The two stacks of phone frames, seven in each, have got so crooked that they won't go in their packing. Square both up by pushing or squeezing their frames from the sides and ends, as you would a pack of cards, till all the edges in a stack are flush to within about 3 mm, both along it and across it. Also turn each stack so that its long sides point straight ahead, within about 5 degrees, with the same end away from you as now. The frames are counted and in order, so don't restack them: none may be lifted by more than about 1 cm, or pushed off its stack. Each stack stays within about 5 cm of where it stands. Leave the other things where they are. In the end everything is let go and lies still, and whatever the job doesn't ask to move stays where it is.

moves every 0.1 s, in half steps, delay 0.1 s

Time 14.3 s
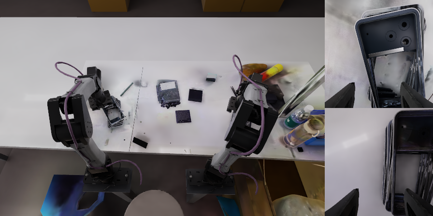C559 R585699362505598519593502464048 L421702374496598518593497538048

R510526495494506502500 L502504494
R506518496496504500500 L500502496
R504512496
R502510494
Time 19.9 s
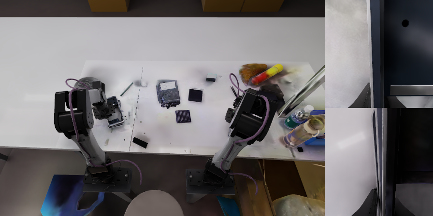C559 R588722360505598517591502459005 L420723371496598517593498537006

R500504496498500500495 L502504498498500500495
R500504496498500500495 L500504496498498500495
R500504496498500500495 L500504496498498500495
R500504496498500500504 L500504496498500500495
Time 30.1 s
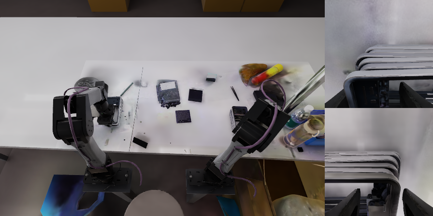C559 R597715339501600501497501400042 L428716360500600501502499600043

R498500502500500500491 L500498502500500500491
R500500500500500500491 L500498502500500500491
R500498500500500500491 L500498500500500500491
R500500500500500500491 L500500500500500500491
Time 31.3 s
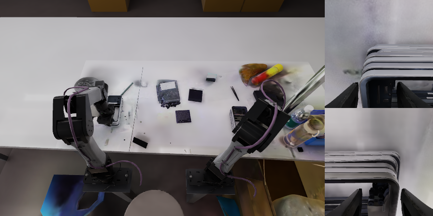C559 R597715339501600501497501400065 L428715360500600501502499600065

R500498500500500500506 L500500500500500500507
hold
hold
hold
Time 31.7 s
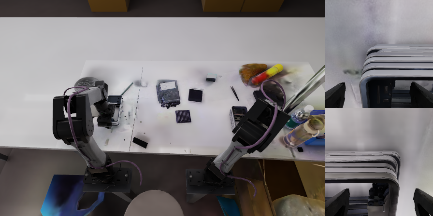C559 R597715339501600501497501400069 L428715360500600501502499600069

hold
R502512504500500500515 L500512504500500500514
R504522506500500500515 L500522506500500500514
R504524506500500500508 L500524506500500500508
R504526504 L500526502
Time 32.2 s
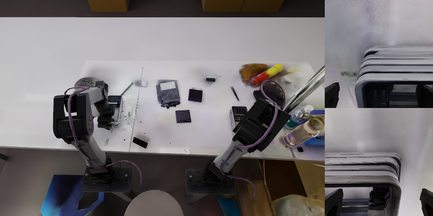C559 R598717339500600500497500400083 L428717361500600501502499600083

R502524502 L500524498
R500524500 L502526494
R500520500 L501526488
R500520498502502500495 L501526484496500500495
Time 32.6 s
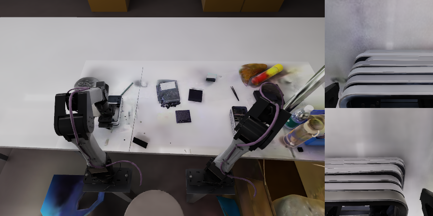C559 R598720339500600501497501400083 L428720362500600503502497600082

R500520498502502500495 L503524484498500500495
R498522496500500500491 L503526482498500500491
R498518498500500500491 L501522484496500500491
R500512500500500500491 L501516486496500500491
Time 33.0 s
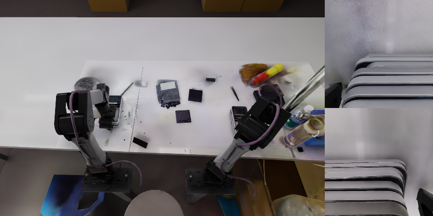C559 R597722339500600501497501400071 L428722362500600503502497600071

R500508502502500500491 L501512488496500500491
R500506500500500500491 L501508488496500500491
R500506500500500500491 L501508488496500500491
R498506500500500500491 L501508486496500500491
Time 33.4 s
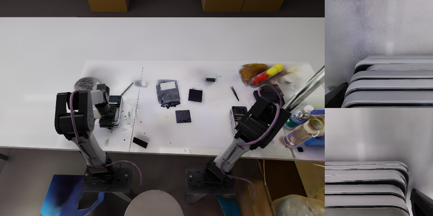C559 R597722339500600501497501400059 L428722362500600503502497600060

R498506498500500500491 L501508486496500500491
R500504498500500500491 L501506490498500500491
R500502498500500500491 L502504494498500500491
R498502498498500500491 L502504496498500500491
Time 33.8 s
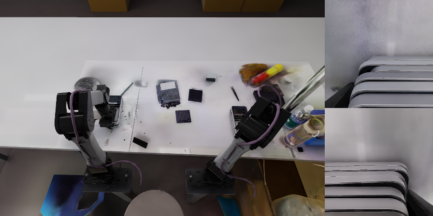C559 R597723340500600502497502400046 L428723361500600502502498600047

R498502498498500500491 L502504496498500500491
R500502498498500500491 L502504496500500500491
R500502496498500500491 L502504496498500498491
R500502496498500500491 L502504496498500498491
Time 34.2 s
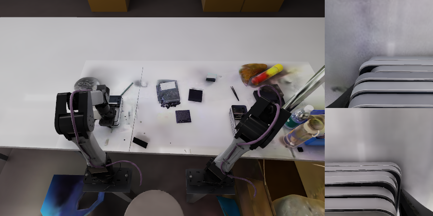C559 R597723340501600502497502400031 L428723361500600502502498600033

R500502498498500500491 L502504496500500498491
R500502496498500500491 L502504496500500498491
R500502496498500500492 L502504498500500498491
R500502496498500500493 L502504498500500498493
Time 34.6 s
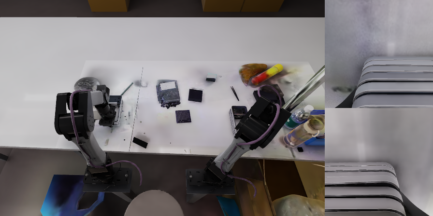C559 R597723340501600502497502400025 L428723360500600502502498600025

R498502498498500500495 L502504498500500498495
R498502498498500500495 L502504498500500498495
R500502496498500500506 L502504498500500498506
R500502496 L502504498
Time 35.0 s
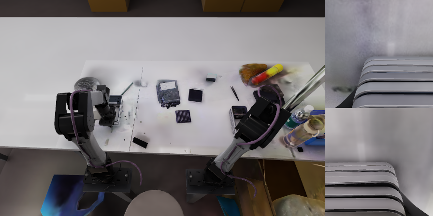C559 R597723340501600502497502400025 L428723360500600502502498600025

L502504498
L502504498
L502504498
L502504498
R500502496 L502504498
L502504498
L502504498
L502504498
L502504498
L502504498
L502504498
R500498498500500500514 L502500498500500498514
R498496498500500500507 L500496498498500498507
R500500500 L500500500500500500500
R500500500500500500500 L500500500500500500500
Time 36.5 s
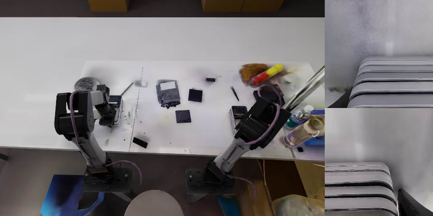C559 R597722339501600500497500400032 L428723361500600503502497600033

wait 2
R500494498 L500494500
R500490500 L502490498
R500484498500500500514 L502484496500500500514
R500478498500500500514 L502478496500500500514
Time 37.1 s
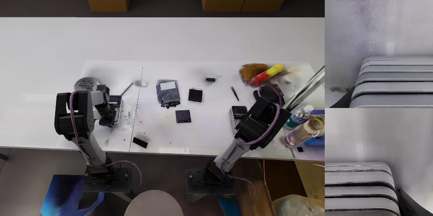C559 R597722338501600499496499400037 L428723361500600503502497600038

R498466502502500500527 L502466492498500500527
R499454510508500500519 L502454492498500498519
R499434514510500499515 L502432494500500498515
R503414520512500497506 L502414502504500500506
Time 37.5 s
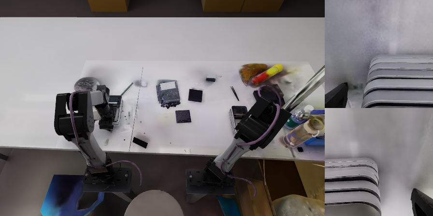C559 R596721335499600494496494400066 L428721358500600499502501600066

R512380527514484497508 L501384512506516500509
R512358529514468497505 L501364514504532500506
R505386522512422499508 L500392508502578500508
R495424510508384504506 L502430496498616500505
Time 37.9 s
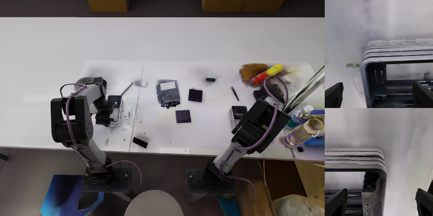C559 R599706339502600499508498400076 L427705363500600504514496599077

R486462501502354506508 L503466482494646500508
R490472505504338506505 L503476486496662500506
R499472514508330504508 L502476498502670500508
R501474518510326503505 L502476504504672498506
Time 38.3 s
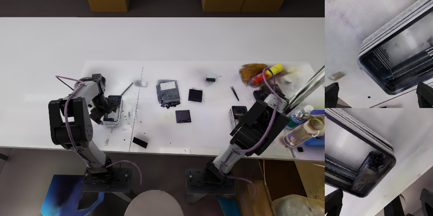C559 R597704337498600496570499429086 L428704359502600499575499566086

R505472546520362499500 L502476532512636501500
R506470568526402497500 L503474556520596503500
R507470584530436494500 L502472572524562503500
R508472576528460494500 L502474568522538501500
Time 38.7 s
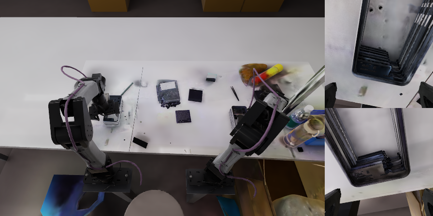C559 R597703340498600498597502476088 L427704361502600501598498518089

R506474570528472496500 L502474564522528501500
R506474564528480496500 L503476558522522501500
R506474566528482496500 L505474558522518501500
R506472564526484497500 L505474558520516499500
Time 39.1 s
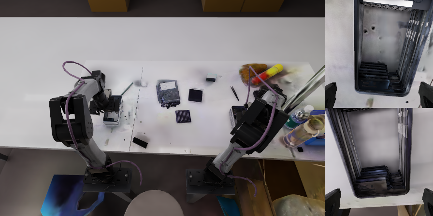C559 R597704346498600503599502486088 L426704366502600507600498508089

R505472560524484499500 L507474556520514499500
R507472558524486499500 L507474552520514499500
R505472556524486499500 L509474550518512499500
R503472556524486497500 L509474550518512499500
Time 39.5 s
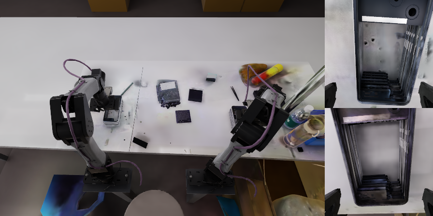C559 R598704349498600507600503491088 L426704370501600510600498504089

R503470554522488497500 L509474548518512499500
R503470548522490497500 L508474542516510499500
R504472542520492499500 L508472536514508499500
R504472536518494499500 L510472531512506497500
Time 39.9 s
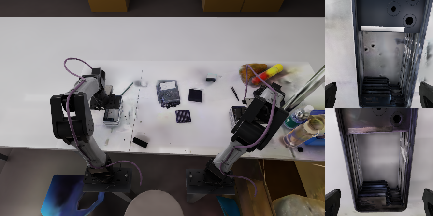C559 R598704351498600509600502493088 L426704372501599512600499501089

R504472534518494499500 L510474529512506497500
R504472534516494499500 L510474527512506497500
R504472534516494499500 L510474527512506497500
R504474530514496499500 L509478523510504497500
